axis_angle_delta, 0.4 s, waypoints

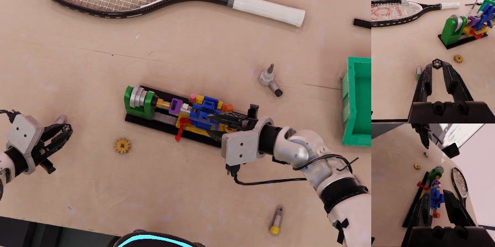R 314 -17 135, 17 88 -44, 79 15 60, 24. L 260 263 71, 76 -46 -47, -47 -88 11, 19. Camera 81 -19 936, 27 6 -96, 22 -98 0

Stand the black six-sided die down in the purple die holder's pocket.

right position: -3.4 1.4 0.2; rotation: 0.01 -0.92 0.38 28.4; gripper: 2.3
left position: 0.5 -11.8 3.4; rotation: -0.30 0.04 -0.95 26.9; gripper: 0.0
